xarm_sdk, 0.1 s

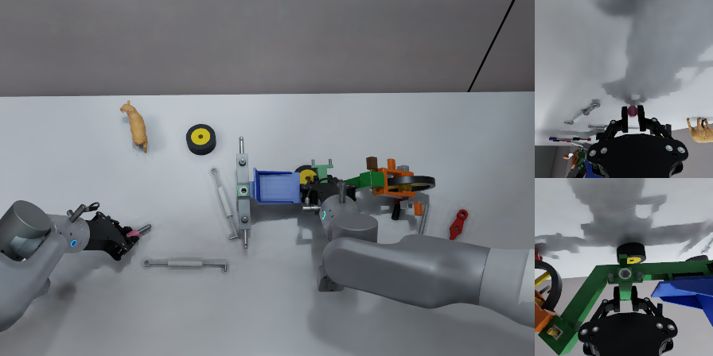R 572 -12 92, 70 8 -71, -6 100 5, 16. L 497 329 26, 31 -39 -87, 78 63 -1, 14. Camera 110 81 1052, 44 0 -90, 1 -100 0
right.set_servo_cartesian([571.8, -11.9, 92.1, 176.3, 45.0, -178.9])
right.set_gripper_position(192)
left.set_servo_cartesian([497.2, 328.7, 25.5, -179.7, 29.8, 129.3])
left.set_gripper_position(170)

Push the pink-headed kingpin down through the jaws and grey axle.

right.set_gripper_position(0)
left.set_servo_cartesian([500.4, 330.6, 47.0, -180.2, 30.3, 129.2])
left.set_gripper_position(0)
